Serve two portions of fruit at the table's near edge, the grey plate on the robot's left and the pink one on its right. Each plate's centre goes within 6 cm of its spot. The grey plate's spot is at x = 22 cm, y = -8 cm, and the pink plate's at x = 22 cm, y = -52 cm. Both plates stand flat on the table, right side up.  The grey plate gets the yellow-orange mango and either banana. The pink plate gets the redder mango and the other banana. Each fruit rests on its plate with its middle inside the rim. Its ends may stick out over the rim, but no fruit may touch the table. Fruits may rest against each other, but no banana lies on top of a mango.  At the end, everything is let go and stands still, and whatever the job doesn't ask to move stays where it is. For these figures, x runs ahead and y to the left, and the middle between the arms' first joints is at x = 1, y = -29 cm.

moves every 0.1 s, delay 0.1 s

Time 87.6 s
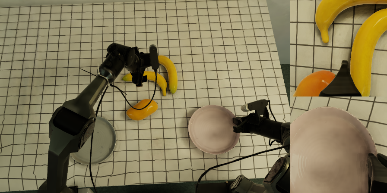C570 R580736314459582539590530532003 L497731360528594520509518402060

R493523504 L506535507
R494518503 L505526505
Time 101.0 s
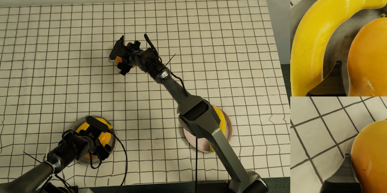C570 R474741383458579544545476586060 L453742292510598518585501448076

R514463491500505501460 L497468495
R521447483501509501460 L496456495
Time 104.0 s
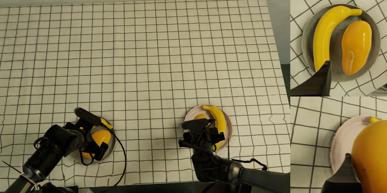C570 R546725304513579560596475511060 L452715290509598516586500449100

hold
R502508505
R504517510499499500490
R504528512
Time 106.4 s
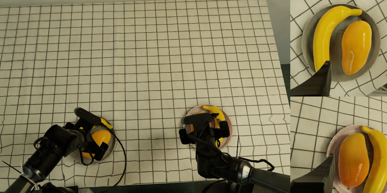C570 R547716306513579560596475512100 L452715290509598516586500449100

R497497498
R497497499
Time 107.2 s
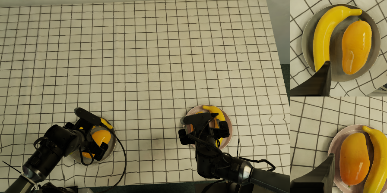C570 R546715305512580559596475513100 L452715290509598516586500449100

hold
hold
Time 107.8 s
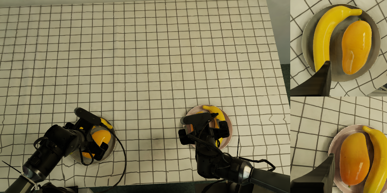C570 R546715305512580559596475513100 L452715290509598516586500449100

hold
hold
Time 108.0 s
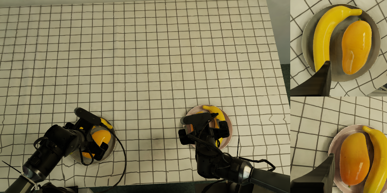C570 R546715305512580559596475513100 L452715290509598516586500449100

hold
hold
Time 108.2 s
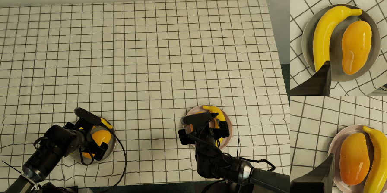C570 R546715305512580559596475513100 L452715290509598516586500449100

done
